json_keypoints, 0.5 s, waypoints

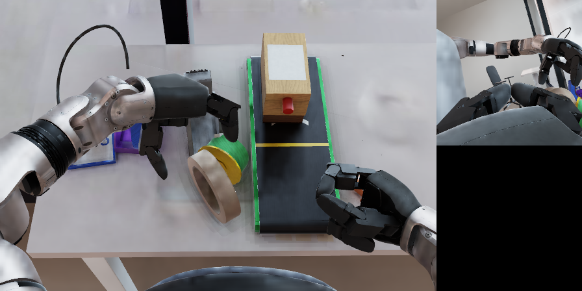R 230 -106 149, -12 96 25, 94 19 -28, 0, tips -9 76 121, -9 84 121, -47 34 57. L 308 40 120, -56 -37 -74, 55 -83 -1, 90, tips 35 24 119, 35 129 126, 51 33 44. Camera -14 10 694, 51 1 -86, 3 -100 0
{"right": {"points": [244.8, -221.6, 120.0, 220.8, -108.1, 152.2, 239.6, -104.3, 146.7], "thumb": [-9.1, 76.1, 121.1], "index": [-9.2, 84.0, 121.0], "middle": [-47.3, 34.4, 56.9]}, "left": {"points": [376.3, 84.1, 208.6, 339.0, -5.9, 119.4, 277.9, 86.0, 120.4], "thumb": [35.4, 24.1, 118.7], "index": [35.4, 128.9, 125.8], "middle": [51.1, 33.3, 44.5]}}

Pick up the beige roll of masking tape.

{"right": {"points": [244.8, -221.5, 120.3, 220.8, -108.0, 152.3, 239.6, -104.2, 146.8], "thumb": [-9.2, 75.4, 121.4], "index": [-9.5, 84.8, 121.3]}, "left": {"points": [362.2, 71.1, 192.7, 313.9, -6.4, 106.5, 272.9, 55.3, 105.8], "thumb": [30.0, 43.1, 121.5], "index": [32.7, 112.2, 127.4]}}
